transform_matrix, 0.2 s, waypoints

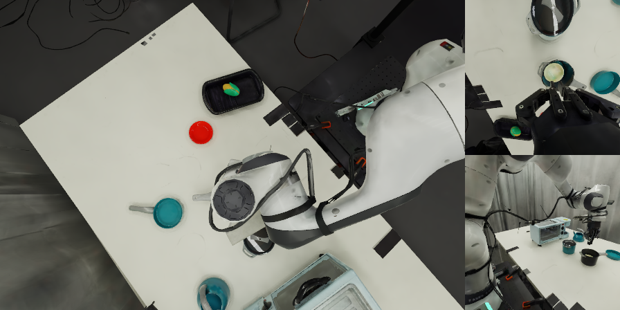R 626 -130 168, 0 2 -100, 99 -17 0, 15. Camera 608 -155 869, -9 -11 -99, -78 62 0
matrix: 0.167 0.986 0.001 0.626 0.986 -0.167 0.017 -0.130 0.017 -0.001 -1.000 0.168; gripper: 0.015

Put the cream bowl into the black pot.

matrix: 0.168 0.986 -0.002 0.629 0.986 -0.167 0.012 -0.132 0.012 -0.004 -1.000 0.167; gripper: 0.016
